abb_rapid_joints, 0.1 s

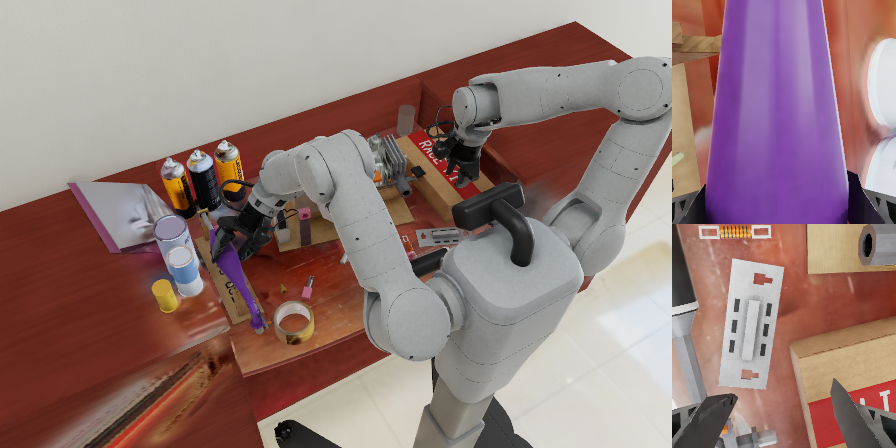R joints -100 68 106 -121 87 34 42, 347 -185 217, 14 -3 -99, 96 -24 14, 50. L joints 140 88 -90 -86 2 -51 -44, 437 390 141, -9 71 -70, 9 71 70, 54. Camera -363 525 1178, 57 -31 -76, -48 -88 0
T_ROB_R: MoveAbsJ [-99.7,68.4,105.6,-120.6,86.6,34.0,42.4], vmax, fine, tool0;
T_ROB_R: g_MoveTo 50.5;
T_ROB_L: MoveAbsJ [139.9,87.7,-90.0,-86.2,2.3,-51.0,-44.4], vmax, fine, tool0;
T_ROB_L: g_MoveTo 53.7;

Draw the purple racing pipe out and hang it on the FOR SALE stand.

T_ROB_R: g_MoveTo 51.0;
T_ROB_L: MoveAbsJ [140.2,87.8,-90.2,-86.5,2.5,-49.7,-44.4], vmax, fine, tool0;
T_ROB_L: g_MoveTo 12.8;
